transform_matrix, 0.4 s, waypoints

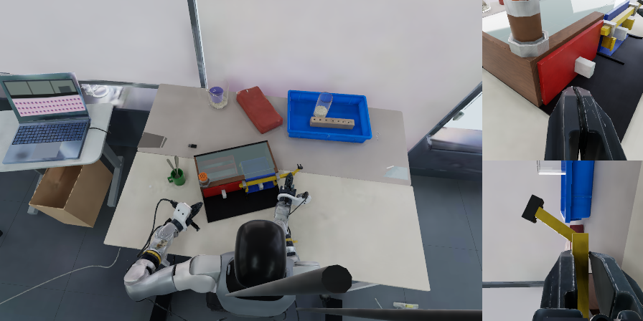R 400 -129 63, 98 -19 -7, -8 -2 -100, 12. L 248 203 90, 80 -55 -25, -57 -82 -1, 0. Camera -101 41 1093, 48 2 -88, 7 -100 1
right matrix: -0.191 -0.077 0.979 0.400 -0.981 -0.018 -0.193 -0.129 0.033 -0.997 -0.072 0.063; gripper: 0.012
left matrix: 0.206 -0.567 0.797 0.248 -0.148 -0.824 -0.548 0.203 0.967 -0.006 -0.254 0.090; gripper: 0.000

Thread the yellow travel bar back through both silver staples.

right matrix: -0.188 -0.081 0.979 0.397 -0.981 -0.020 -0.190 -0.118 0.035 -0.997 -0.075 0.061; gripper: 0.007
left matrix: 0.207 -0.567 0.798 0.248 -0.149 -0.824 -0.547 0.203 0.967 -0.006 -0.255 0.090
